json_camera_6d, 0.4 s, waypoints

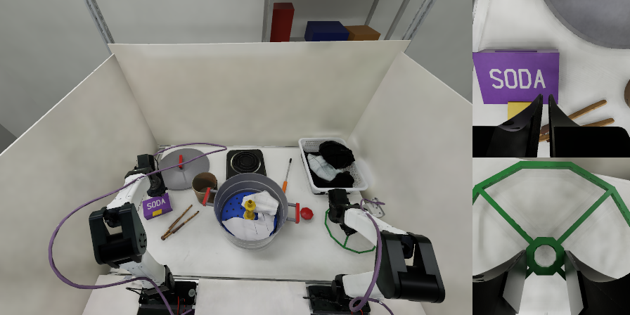R 496 288 812, 80 29 52, 15 74 -65, 42. L -349 165 883, -16 27 95, 92 -31 24, 5. Camera 873, -2 -65 -76
{"right": {"position": [0.496, 0.288, 0.812], "rotation": [0.579, -0.602, -0.550, 0.153, 0.742, -0.652], "gripper": 0.042}, "left": {"position": [-0.349, 0.165, 0.883], "rotation": [-0.360, -0.912, 0.198, 0.920, -0.311, 0.240], "gripper": 0.005}}

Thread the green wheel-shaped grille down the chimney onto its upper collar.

{"right": {"position": [0.494, 0.280, 0.801], "rotation": [0.572, -0.606, -0.553, 0.153, 0.741, -0.654], "gripper": 0.030}, "left": {"position": [-0.349, 0.165, 0.883], "rotation": [-0.361, -0.912, 0.197, 0.919, -0.312, 0.241], "gripper": 0.005}}
